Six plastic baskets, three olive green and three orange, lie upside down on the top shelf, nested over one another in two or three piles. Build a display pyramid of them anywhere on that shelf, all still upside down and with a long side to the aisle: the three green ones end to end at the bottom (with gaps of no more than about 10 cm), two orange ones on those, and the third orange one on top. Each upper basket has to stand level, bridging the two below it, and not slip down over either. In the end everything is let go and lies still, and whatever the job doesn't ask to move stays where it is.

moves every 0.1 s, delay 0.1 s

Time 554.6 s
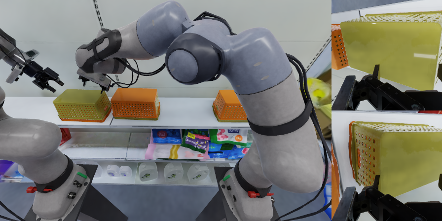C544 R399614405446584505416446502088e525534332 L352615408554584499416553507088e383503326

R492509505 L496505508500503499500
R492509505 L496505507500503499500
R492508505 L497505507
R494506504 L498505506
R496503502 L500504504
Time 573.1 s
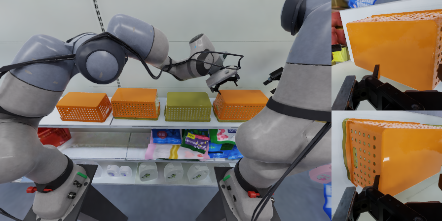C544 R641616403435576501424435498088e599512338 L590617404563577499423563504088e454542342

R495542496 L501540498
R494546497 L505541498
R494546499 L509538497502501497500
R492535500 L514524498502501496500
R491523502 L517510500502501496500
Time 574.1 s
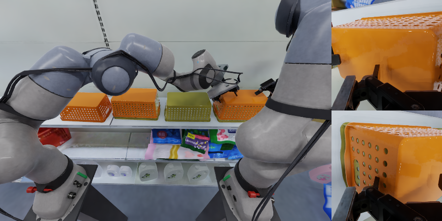C544 R635631401436577500423436498088e598513341 L596632403563578500423563505088e459552343

R480501496 L517500496
R476501494 L519500494
R473500493 L521500492
R471496492 L522495491500499497500
R469491492499500503500 L522490491500500496500
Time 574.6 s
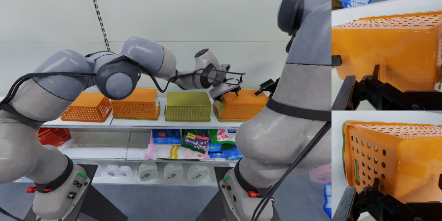C544 R636631402439579503421439498088e598511339 L597632403561579500421561505088e460554343

R468479493499500504500 L521479491500500496500
R468468494499500505500 L520467492500500495500
R467457496498500505500 L520453494500500495500
R466449496498500506500 L518443494500500495500
R464444497498500507500 L516437493500500495500
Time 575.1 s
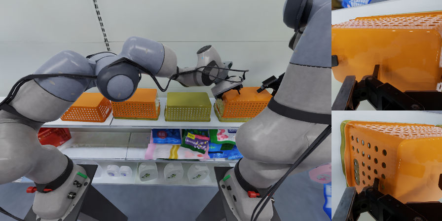C544 R637623401441581504419441497088e597508333 L598626404561580500421561505088e460554342

R463443497498500508500 L514433492500500495500
R458445497497499508500 L510434492499499495500
R454448497497499507500 L506436491499499495500
R441459498496498507500 L493447492500499495500
R429469499496498507500 L481457492500499494500
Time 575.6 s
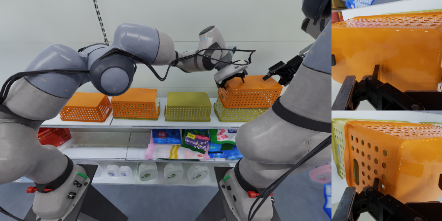C544 R635604403441581506419441498089e596503321 L596608405560580500420560505088e457546341

R421478498496497508500 L473466490499499494500
R429488495496497508500 L480473487499499494500
R427495493496497508500 L478478484500500493500
R425499493497498507500 L476481482500500492500
R420501493497498506500 L472483482500500491500
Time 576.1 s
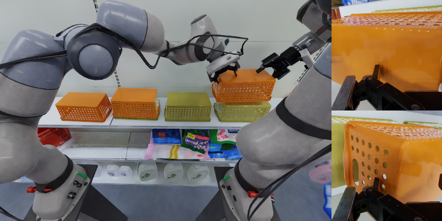C544 R622598405440580504420440497089e595501313 L583603408558581501419558503088e449534340

R430500493497498506500 L481483482500500492500
R428501492497498506500 L479483482500500492500
R426503492497498506500 L478484482500500492500
R424510492497499506500 L476492482501500492500
R423516492497499506500 L474498483501500492500
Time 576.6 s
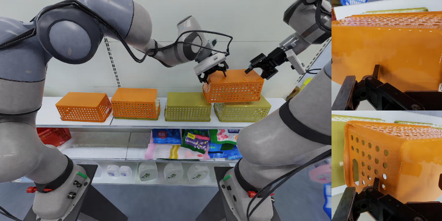C544 R606600406440580502420440495089e593500308 L568605408559581500419559502088e440524339

R436518491497499506500 L485500483501500492500
R449517491498500507500 L496499483502500492500
R463514493498501507500 L503496486502500493500
R472512496498501507500 L506494488502500493500
R477509499499501507500 L503494490501500493500
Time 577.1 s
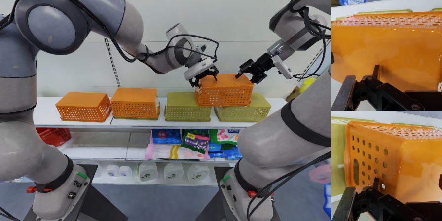C544 R600606405440580501420440496089e593500307 L561609407560580501420560502088e436520338

R482510502499500507500 L500496492501500494500
R486510504499500506500 L496497493501500495500
R491510504499499506500 L493497494501500496500
R494508505499499505500 L491498493501500496500
R497506505499499505500 L489497492502500497500
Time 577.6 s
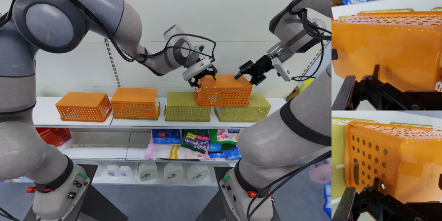C544 R600607405438579501421438496089e593500308 L561609408562578501422562501088e435520339

R501504505499500504500 L487498491502501497500
R505503505499500503500 L484497491
R508504505 L482497491
R509505506 L483497492
R507506506 L485496492
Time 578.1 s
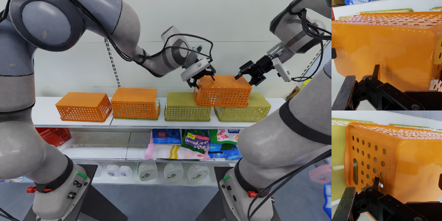C544 R600607404437577500423437496089e593500310 L559610408563578501422563502088e434519339

R505506506 L487496491
R504506506 L489496491
R504505506 L490496492
R503505506 L490496492
R504505505 L490498492
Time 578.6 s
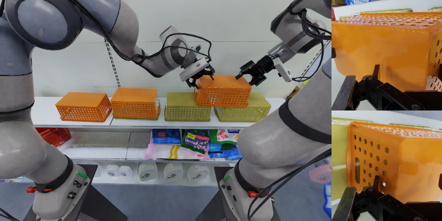C544 R601607405436577500423436496089e593500312 L558609408564577501423564502088e433518338

R503505503 L491501493
R501503502 L493503495
L497503498
R499498500 L500502500
R499497499 L502501502
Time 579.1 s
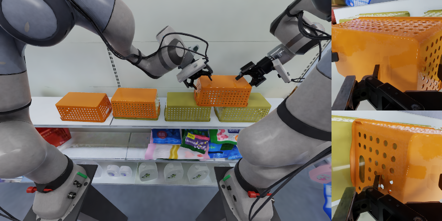C544 R602609406436577500423436496089e592501315 L555609405564577502423564503088e431516336

R498498499 L503501502
R498498499 L503500502
R498498499 L503500502
R498498499 L503500502
R498498499 L503500502
R498498499 L503500502
R498498499 L503500502
R499498498 L503500502
R499498498 L503501502
R499499498 L503501501
R499499498 L502502501
R499500498 L502502501
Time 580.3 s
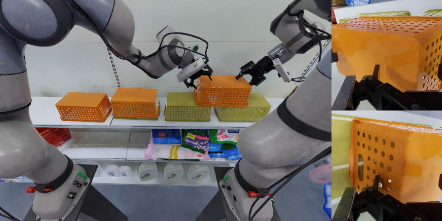C544 R602608406436576500424436496089e592501314 L555608406564577502423564503088e431516337

R499501498 L502502500
R499502498 L502501500
hold
hold
hold
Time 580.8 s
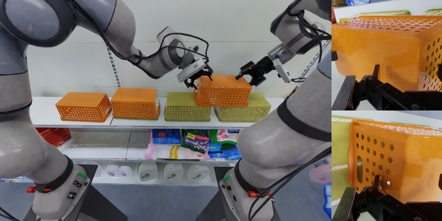C544 R601608406435576500424435496089e592501313 L556609406564577502423564503088e431516337

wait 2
R502494501 L499494500
R503488501 L498488500
R503475502 L495475501
R504463502 L492464500
R501455502 L484456500
R499452502 L476452500
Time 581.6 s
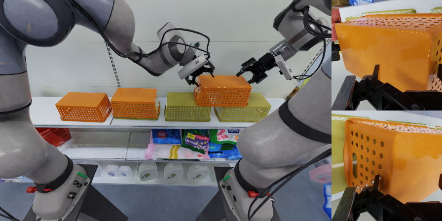C544 R601600407435576502424435496089e593500309 L557601407566575502425566504088e430515336

R485461501 L462460500499499503500
R473472501498500498500 L451470500499500504500
R465481500498500498500 L443481499499500504500
R458491499498499498500 L437492496499500504500
R456498499498500497500 L435497494499500503500
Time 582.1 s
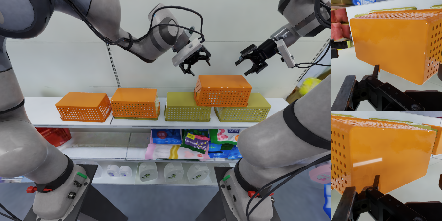C544 R592588408434575502425434496089e593499302 L546589411566575501425566503088e423509331

R455502499499500497500 L435500491
R454503499 L435500490500501502500
R453502499499501498500 L435499490
R454501500 L436499490
R452500501500503500500 L436498490
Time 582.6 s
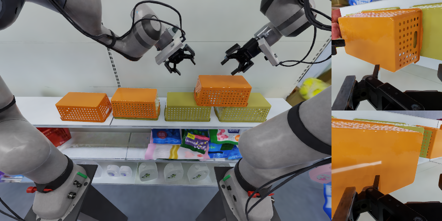C544 R574588408436577500423436497089e592499296 L528589412565576501424565504088e415504325

R451500502 L436498490499501502500
R452500501 L437498489
R452501501 L437499489
R452501502 L438499489499501501500
R452501502 L439499489
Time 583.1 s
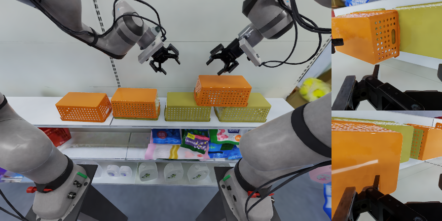C544 R556588408436577502423436497089e591499294 L509589413564577500423564505088e408501319

R452503502500503500500 L440501489
R451505502 L440502489500501500500
R452506502 L442504488
R453509501 L442507487
R454513502 L443509487499501499500
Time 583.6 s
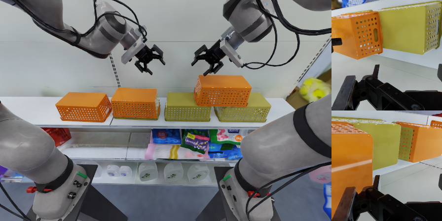C544 R538590408436577503423436498089e589499294 L490591415564577500423564506088e402500314

R455516503 L445511487
R454519504499502500500 L446512487
R454523506 L447513487
R454525507 L448513486499501500500
R453527508 L448513486
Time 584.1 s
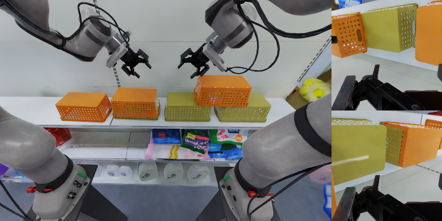C544 R520594407435576505424435498089e586498296 L470598415564577498423564507088e399499312

R452528509498502499500 L448513486
R452527509498502499500 L448514486
R451526510 L448514486500501500500
R450525510 L448514485
R450524512 L449514485
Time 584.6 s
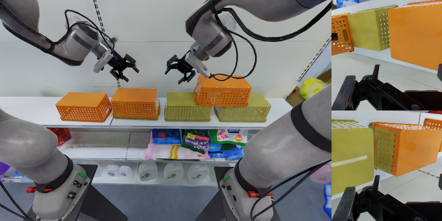C544 R505600406436577506423436500089e582498302 L455603416565576499424565507088e396499312

R449526513 L449515485499502501500
R451526513 L452516485
R455526513498501500500 L457516485
R460524512 L464516486
R467522511 L471516487498502501500
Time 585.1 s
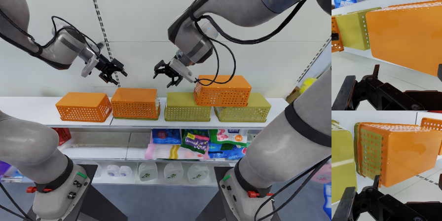C544 R491606406436577506423436500089e575499309 L439608416565576499424565508088e394499312

R472521511 L477516487498502501500
R477519510 L481516488498502501500
R480517510 L483514488498502501500
R481516509 L485513489498502501500
R481516508 L485511489498502501500
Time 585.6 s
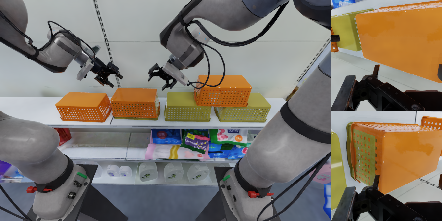C544 R485610407436577506423436501089e571501313 L434612416565576499424565508088e394499314

R483514508 L488509489498502501500
R484515508 L488509488498502501500
R484516508 L488510488498502501500
R485515508 L489509488498502501500
R487514508 L490507488497501501500
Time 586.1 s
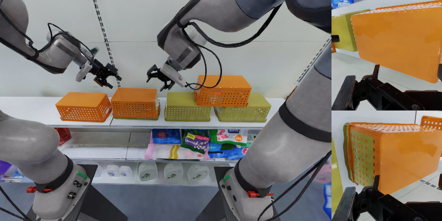C544 R483612407437577506423436502089e570501315 L432614416565576499424565509088e394499315

R488512508 L492506488497501501500
R489511508 L493505488
R489510508 L493504488
R490510508 L493504488
R491511507 L494503490
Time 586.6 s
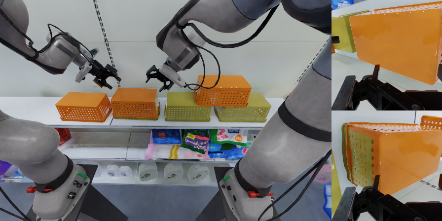C544 R481613408436577506423436502089e568502316 L431615414565576498424565509088e394500316

R495510506 L496502493
R498506504 L498500496
R501501503 L500498497
R502497501 L500498498
R502496498 L500497499
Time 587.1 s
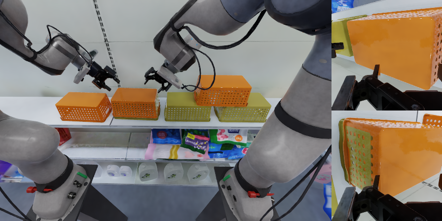C544 R480616410436577505423436502089e566503320 L430616413564576496424564508088e393500316

R501496496 L500497499
R501497496 L500497499
R501497496 L500497499
R502497496 L500497499
R502497496 L500498499
R502497496
R502498496
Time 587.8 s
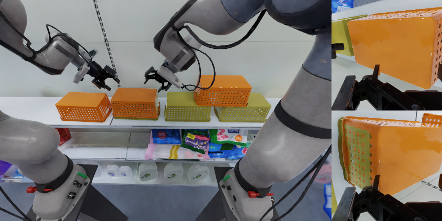C544 R480615410436577506423436501089e566503319 L430615413564576496424564508088e393499315

R502499496
R502500496
R502501497
hold
hold
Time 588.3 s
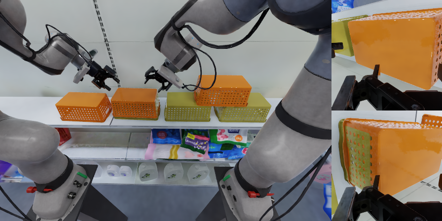C544 R480615409436577505423436501089e567503319 L430615413564576496424564508088e393499315

hold
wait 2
R501508500 L502509499
R503517498 L504518497
R501531498 L505531497
R499543499 L506543499
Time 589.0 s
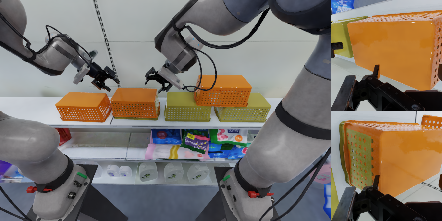C544 R481617407435576505424435502089e566503319 L430617410564576495424564507088e394500316

R495547503 L510547503
R491548506 L513548506
R487537508 L517536508
R483524511 L518524509
R481513513 L519514509
